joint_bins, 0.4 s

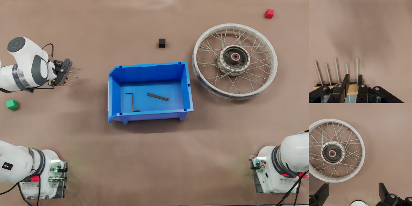R joints -3 -1 -2 -86 -1 80 0, 520 -564 484, -11 -3 -99, -5 -100 3, 86. L joints -21 2 10 -157 -21 166 120, 409 467 56, 7 -4 -100, -93 36 -8, 16. Camera -81 4 1065, 33 1 -94, -1 -100 -1

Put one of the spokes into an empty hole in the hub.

128 128 128 128 128 128 128 255 130 137 123 130 113 134 140 47
